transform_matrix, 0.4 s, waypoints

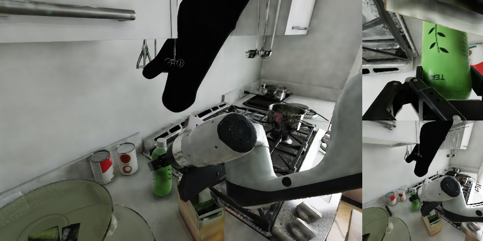R 655 288 137, 77 -8 -64, 11 99 0, 63. Camera 274 561 503, 65 -62 -43, -69 -72 -1
matrix: -0.634 0.106 0.766 0.655 0.068 0.994 -0.081 0.288 -0.770 0.000 -0.638 0.137; gripper: 0.063

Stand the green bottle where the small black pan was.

matrix: -0.639 0.105 0.762 0.654 0.063 0.994 -0.085 0.288 -0.767 -0.006 -0.642 0.138; gripper: 0.088
